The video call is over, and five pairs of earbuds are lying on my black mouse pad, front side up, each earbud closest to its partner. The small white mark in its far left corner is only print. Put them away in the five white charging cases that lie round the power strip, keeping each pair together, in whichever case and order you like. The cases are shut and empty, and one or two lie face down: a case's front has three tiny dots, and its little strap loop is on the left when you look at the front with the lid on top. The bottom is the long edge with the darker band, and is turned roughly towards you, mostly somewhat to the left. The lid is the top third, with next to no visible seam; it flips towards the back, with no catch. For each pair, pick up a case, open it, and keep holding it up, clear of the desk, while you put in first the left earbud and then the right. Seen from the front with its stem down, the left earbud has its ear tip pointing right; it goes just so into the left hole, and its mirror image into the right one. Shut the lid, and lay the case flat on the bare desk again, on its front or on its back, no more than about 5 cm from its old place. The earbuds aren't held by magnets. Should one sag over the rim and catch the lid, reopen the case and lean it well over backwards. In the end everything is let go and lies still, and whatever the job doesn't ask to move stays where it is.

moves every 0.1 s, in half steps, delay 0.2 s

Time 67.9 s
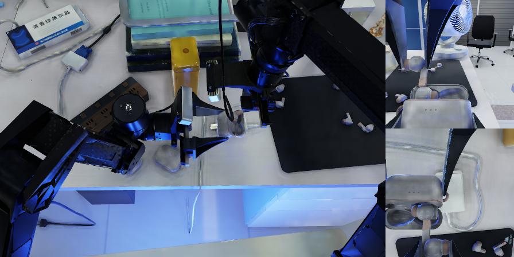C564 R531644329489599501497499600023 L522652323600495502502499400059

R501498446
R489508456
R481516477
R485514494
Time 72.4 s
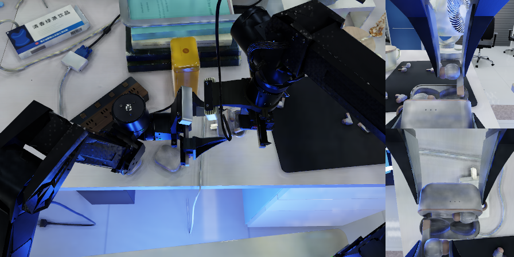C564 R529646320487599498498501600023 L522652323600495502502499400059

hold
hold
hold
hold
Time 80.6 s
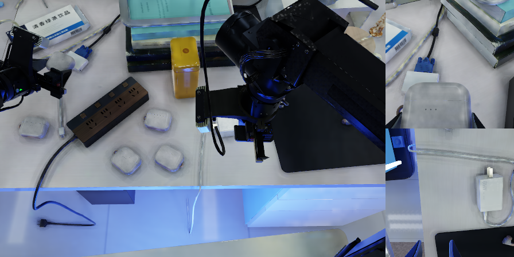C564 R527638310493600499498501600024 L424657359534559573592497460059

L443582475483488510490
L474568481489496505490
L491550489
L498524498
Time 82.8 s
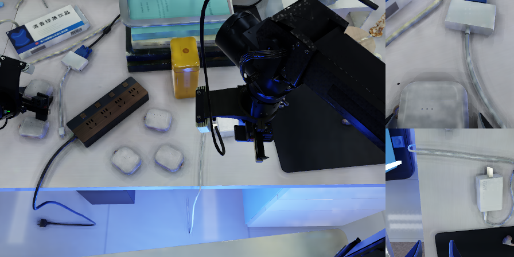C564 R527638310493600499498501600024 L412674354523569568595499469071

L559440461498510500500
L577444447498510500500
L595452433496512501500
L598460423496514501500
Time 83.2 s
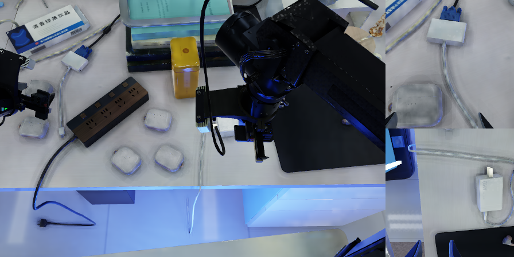C564 R527638310493600499498501600024 L422662347528569567593500462071

L598474411496516500500
L596482407496514500500
L586496406498514502500
L578504405498514502500
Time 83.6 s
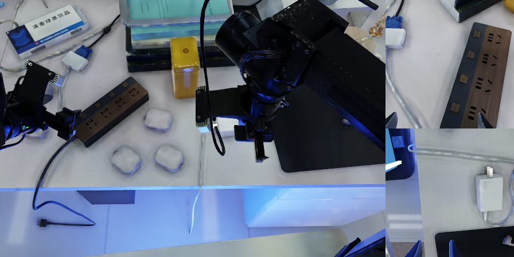C564 R527638310493600499498501600024 L442655331536569563587500451071

L563514411498512500500
L552518420498512500500
L540524434500510500500
L533524444502508500500
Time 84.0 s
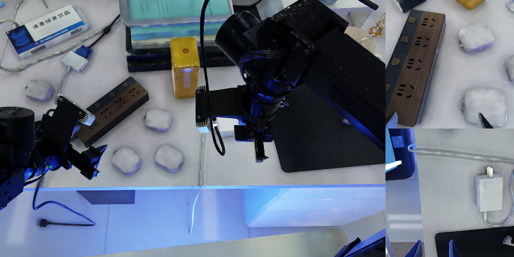C564 R527638310493600499498501600024 L456657313543569558581499441071

L525526459502504500500
L520524472502502500500
L510518487
L504514499
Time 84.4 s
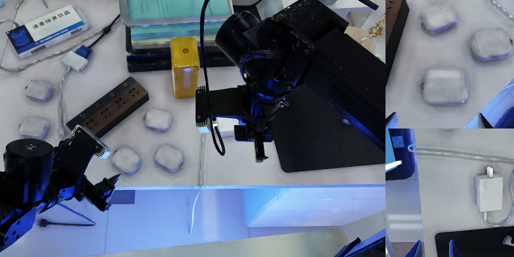C564 R527638310493600499498501600024 L462663303547570555576499436071

L500506504
L498500504
L498498504
hold
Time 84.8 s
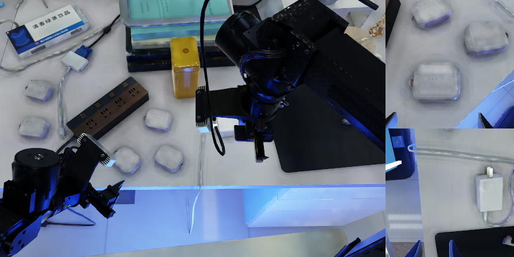C564 R527638310493600499498501600024 L463665302547569555576500435071

hold
hold
hold
hold
hold
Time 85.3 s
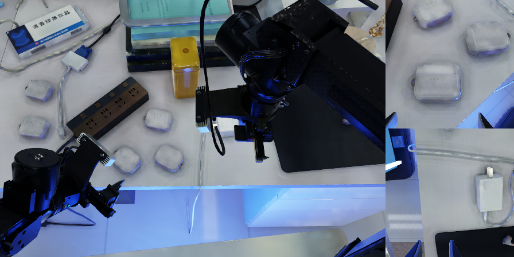C564 R527638310493600499498501600024 L462665302546569556577500436071

L508510515
L515522528
L522532535
L524534537
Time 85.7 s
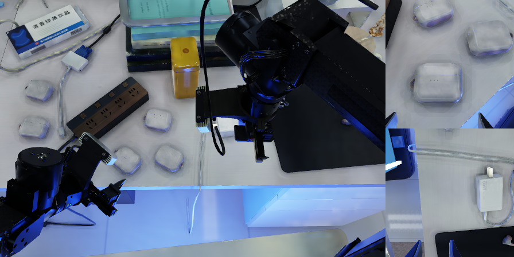C564 R527638310493600499498501600024 L464668304546570555577500436071

L519530528
L513524522
L508512513
L503504506
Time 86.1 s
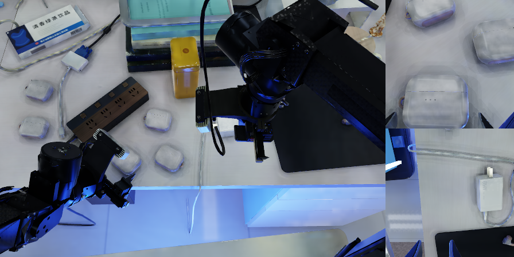C564 R527638310493600499498501600024 L467675309546570555577500436071

hold
hold
hold
L500500500498500500460
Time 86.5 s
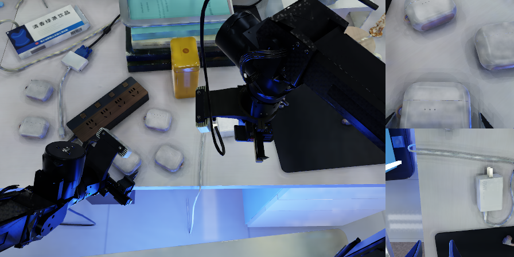C564 R527638310493600499498501600024 L468675310546569556577500437071

L500500500500500500460
L500502498500502500460
L500500500500502500460
L500500498500502500460
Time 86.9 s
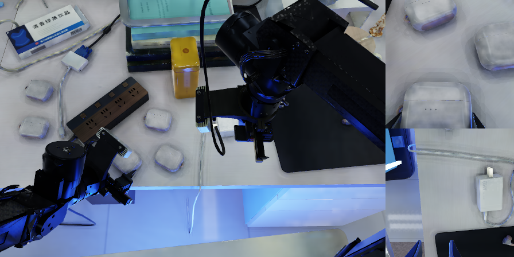C564 R527638310493600499498501600024 L468675310546569556577500437059

hold
hold
hold
hold
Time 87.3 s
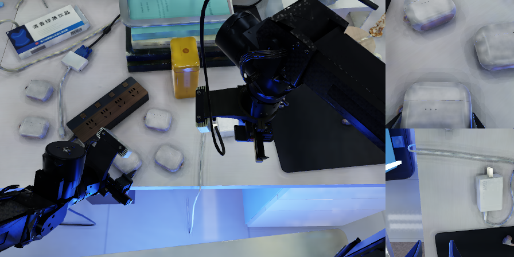C564 R527638310493600499498501600024 L468675310546569556577500436059

L509476509500500496490
L518450518501502494490
L548418538509508479490
L569406547512512465490
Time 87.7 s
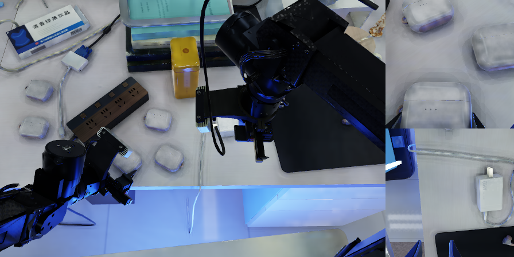C564 R527638310493600499498501600024 L469671311548568556576499435059

L591408547518520456490
L603410549522526450490
L602418539522532448490
L595424530524534449490
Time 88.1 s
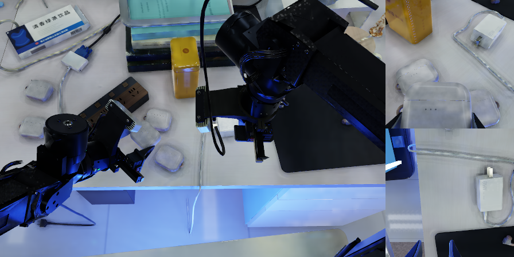C564 R527638310493600499498501600024 L484656320568549554567488426059

L585438512524536455490
L576446503525536459490
L568458490525536463490
L559466481524536467490
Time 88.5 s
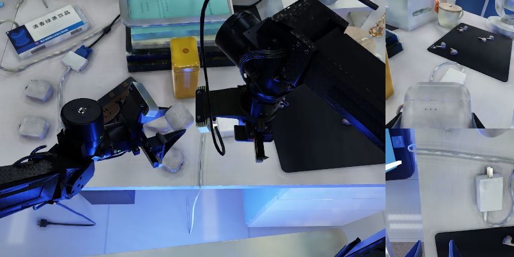C564 R527638310493600499498501600024 L500647324589521540544482412059

R485502504 L552480468526538471490
R473502509 L547490463525538473490
R463506510 L539504460523534477490
R458506511 L533510460523530481490
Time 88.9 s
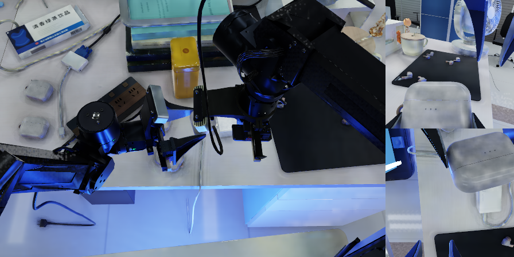C564 R524638311493600499498501600024 L511646319598500519519489402059

R465504508 L529510473518520486490
R473504507 L528510485511512489490
R487502504 L517502496507504493490
R496502501 L506496499
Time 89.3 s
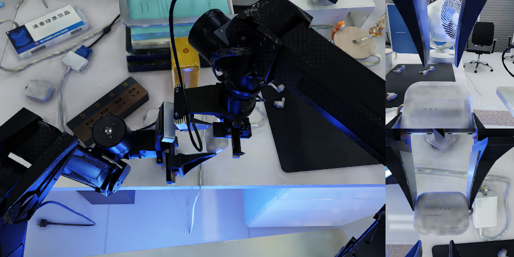C564 R517639313493600499498501600024 L517650313599490502502498400059

L502492502
L502494502
L502494502
L502496502
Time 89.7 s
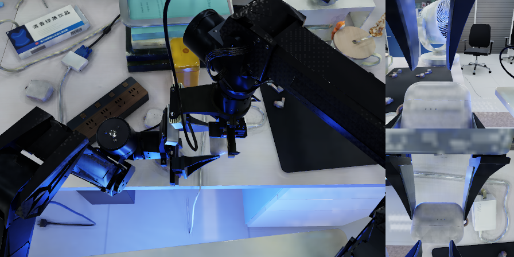C564 R517639313493600498498502600024 L517650313599489501501499400059

L500496502
hold
hold
hold
hold
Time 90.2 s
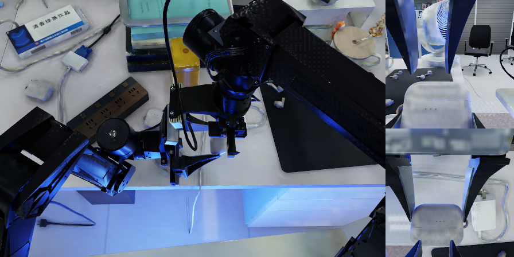C564 R517639313493600499498501600024 L517650313599488502502499400059

hold
R498510500
R496520500502502498500
R502522498
R510518501
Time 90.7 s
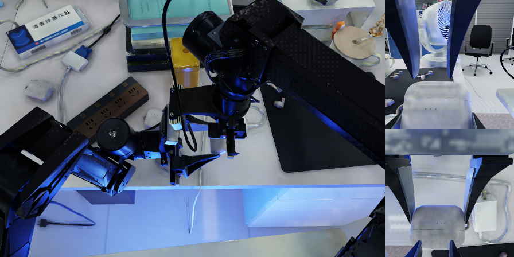C564 R517641312494600499499501600024 L517650313599488502502499400059

R518508504
R520502504
R526502501
R528504501
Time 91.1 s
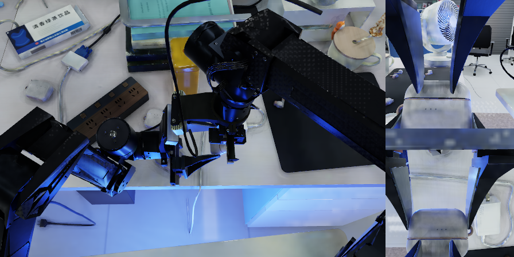C564 R518643312493600500499500600024 L517650313599489502502498400059

R528506501 L500496502
R526510501 L500496502
R520512500 L500496500
R516514500 L500494500
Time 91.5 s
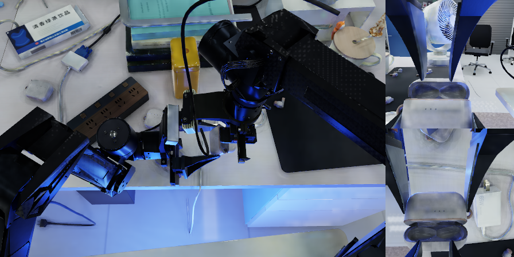C564 R523644313494600500500500600024 L517651313599489502502498400059

R512512501
R514512502
R506496499
R498478500
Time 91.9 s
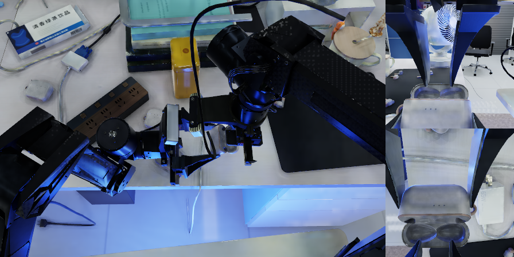C564 R525646312492600500499500600024 L517650313599488502502499400059

R515466512504510497512
R530466520508522497512
R542478539516546498507 L502504500
R544490556524564501500 L502504500
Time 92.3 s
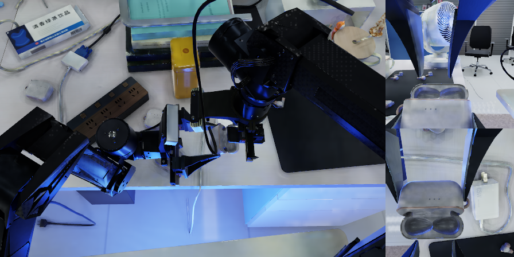C564 R527642314494600503505497600034 L517649313599488502502500400059

R539506563528574503500 L500504502
R534512565530576506500
R533514562533576510500
R535516563535576514500
